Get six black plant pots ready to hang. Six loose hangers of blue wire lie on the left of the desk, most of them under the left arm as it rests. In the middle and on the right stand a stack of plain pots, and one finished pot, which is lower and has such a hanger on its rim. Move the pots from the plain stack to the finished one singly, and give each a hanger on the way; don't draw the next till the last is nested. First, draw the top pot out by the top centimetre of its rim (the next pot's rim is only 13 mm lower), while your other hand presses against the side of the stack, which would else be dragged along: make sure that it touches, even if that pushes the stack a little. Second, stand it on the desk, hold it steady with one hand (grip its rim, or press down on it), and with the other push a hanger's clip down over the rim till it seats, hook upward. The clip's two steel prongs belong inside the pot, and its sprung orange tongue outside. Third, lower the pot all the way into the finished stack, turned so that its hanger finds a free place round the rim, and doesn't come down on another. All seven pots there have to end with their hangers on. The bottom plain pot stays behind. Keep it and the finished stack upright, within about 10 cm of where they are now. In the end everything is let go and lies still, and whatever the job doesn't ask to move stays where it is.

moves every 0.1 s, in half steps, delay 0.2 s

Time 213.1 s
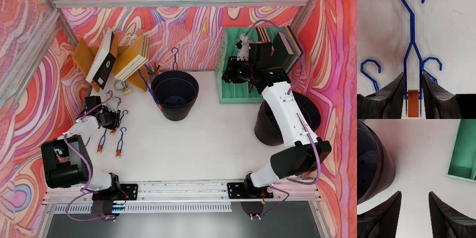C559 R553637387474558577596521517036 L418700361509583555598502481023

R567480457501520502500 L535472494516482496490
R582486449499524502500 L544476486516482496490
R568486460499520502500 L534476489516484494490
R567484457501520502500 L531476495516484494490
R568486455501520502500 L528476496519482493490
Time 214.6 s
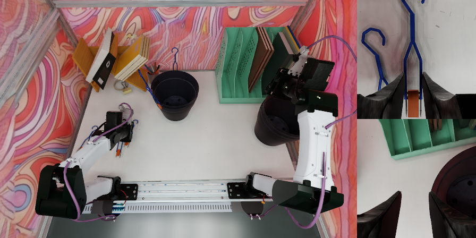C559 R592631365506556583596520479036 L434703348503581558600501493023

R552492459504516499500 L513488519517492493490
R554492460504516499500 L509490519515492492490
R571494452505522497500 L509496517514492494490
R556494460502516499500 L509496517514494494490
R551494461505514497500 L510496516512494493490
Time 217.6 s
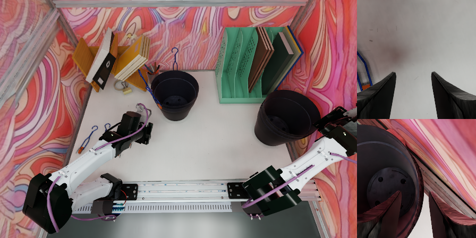C559 R640646333554552566568519430036 L459690343523574563595496470036

R505486504507502496500 L585440517520512481500
R505486504507502496500 L584440521521510479500
R505486504506502495500 L587440522521510479500
R506486502505502497500 L604436521521514477500
R506488502505500497500 L590438519519512479500
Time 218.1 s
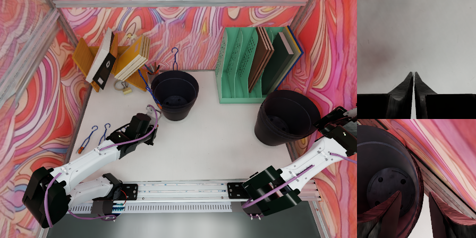C559 R640646333554552566568519430036 L472688341533570563591495459003

R505488504505500497500 L590436521520510477500
R505488504505500497500 L592436521522510475500
R503486505505500497500 L610434516522516475500
R503488503505500497500 L593438517520512477500
R503488503505500497500 L595434518520510475500
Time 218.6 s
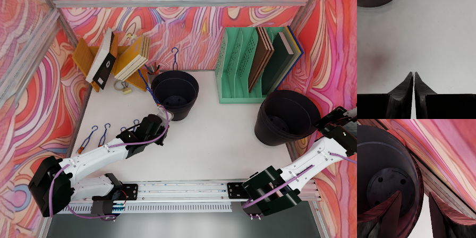C559 R640646333554552566568519430036 L487687340544566561585493447003

R505488504505502497500 L599432519521512473500
R503488503505500497500 L615432513521516473500
R505486504505502497500 L596436514518512474500
R505488504505502497500 L596434514518512474500
R505486504505502497500 L598430513519514472500
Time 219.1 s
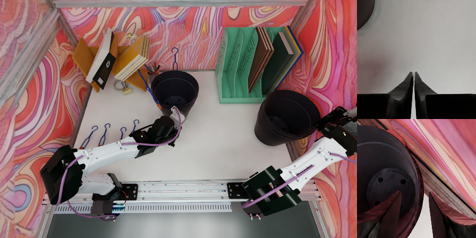C559 R640646333554552566568519430036 L501685339553561559578492438003

R506488502505502497500 L616428510521516473500
R506488502505500497500 L598434508518514474500
R505488504505500497500 L598434506518514474500
R505488504505500497500 L600432507521516473500
R503486505505500497500 L617430506521518471500
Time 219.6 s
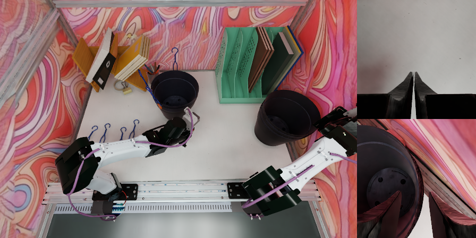C559 R640646333554552566568519430036 L515684339561556557573490432003

R503488503505500497500 L599432503520516475500
R503486503505500497500 L599430503519516472500
R505486504505502497500 L601428503521516473500
R505488504505500497500 L618426502522520469500
R505486504505502497500 L601432499519518472500
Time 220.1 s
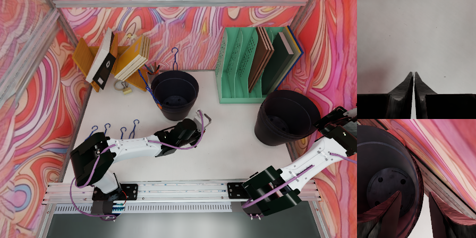C559 R640646333554552566568519430036 L529682339568549555566491426003

R505488504505502497500 L599432496519518472500
R505486504505502497500 L601428497519518472500
R505488504505500497500 L618424498520520468500
R505488504505500497500 L600428494517518472500
R505486504505500497500 L596432493517518472500
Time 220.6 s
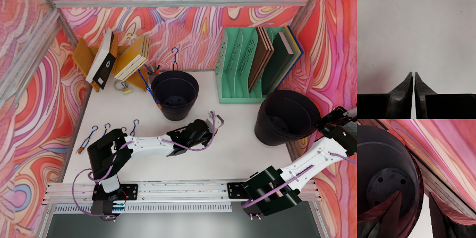C559 R640646333554552566568519430036 L545681338576541551559492419003

R505488504505502497500 L600430494517518472500
R505488504505500497500 L616426495520518468500
R505488504505502497500 L594430493516516474500
R505488504505500497500 L590434491514516475500
R505488504505500497500 L589432495514514475500
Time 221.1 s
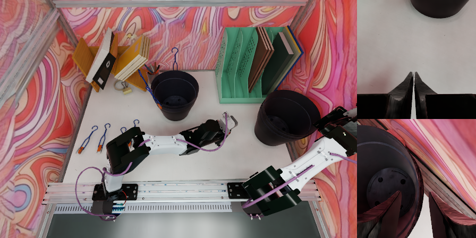C559 R640646333554552566568519430036 L560681338582532547551493414003

R505488504505500497500 L594428501514514473500
R503486503507500498500 L588434499514514475500
R503486503507500498500 L576440496511512478500
R503488505505500497500 L568438497510510480500
R503488505505500497500 L562436495510510480500
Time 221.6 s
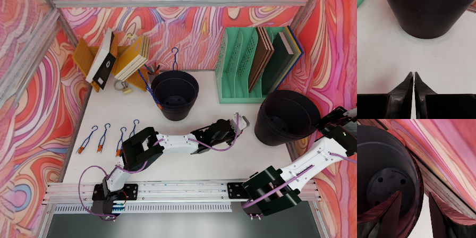C559 R640646333554552566568519430036 L572680339586526544547494412003

R503488505505500497500 L544440492509508484500
R503488503505500497500 L538446492506508485500
R503488503505500497500 L533450493506506487500
R503488503505500497500 L537452494505506489500
R503488505505500497500 L537456496503506489500
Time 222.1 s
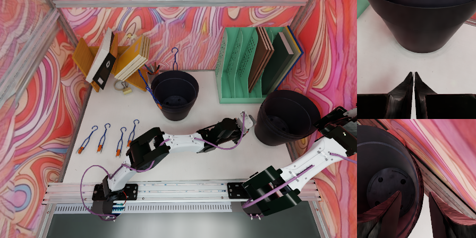C559 R640646333554552566568519430036 L578678341588522543545494411003

R503488505505500497500 L535458496503506490500
R503488505505500497500 L533460493503506490500
R503488503 L528460492503506490500
R503490503 L522458490503506490500
R501490502 L518458489503506490500
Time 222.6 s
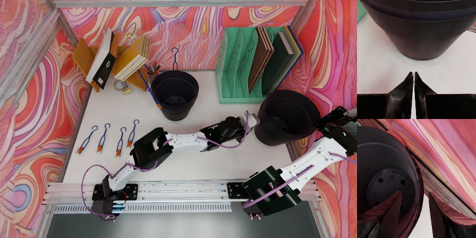C559 R640645333554552566569519430036 L582677342588521543545495411003

R501490504 L516456488503506490500
R501490502 L518454489503506490500
R501490502 L518454489503506490500
R501490502 L518454489503506489500
R501490504 L518454489503506489500
